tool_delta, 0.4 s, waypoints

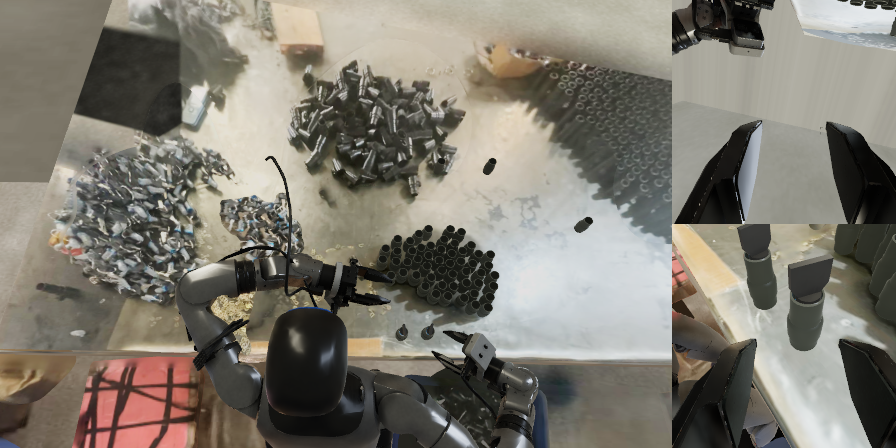R 219 949 157, -76 40 52, 58 4 82, 47. L 87 808 234, 97 17 -18, 15 17 97, 39. Camera 990, -1 91 42, 100 1 0

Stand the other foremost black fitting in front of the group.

R526505456487503503501 L500500500500500500501
